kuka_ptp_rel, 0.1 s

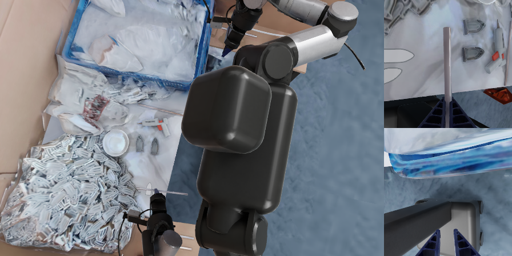R joints 57 -46 -43 -122 -101 75 -112, 90 -394 186, 31 41 -86, 0 -90 -43, 16. L joints 26 47 2 -131 70 56 69, 235 198 131, 38 -54 -75, 8 -79 61, 6. Camera 108 105 1252, 4 -16 -99, -98 -22 0

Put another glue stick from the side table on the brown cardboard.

R: PTP_REL {A1 1.40, A2 1.78, A3 -0.62, A4 1.14, A5 2.96, A6 -1.51, A7 -3.35}
R: GRIP(16.3)
L: PTP_REL {A1 2.25, A2 0.69, A3 0.84, A4 -0.16, A5 -2.90, A6 -0.02, A7 0.37}
L: GRIP(0.0)
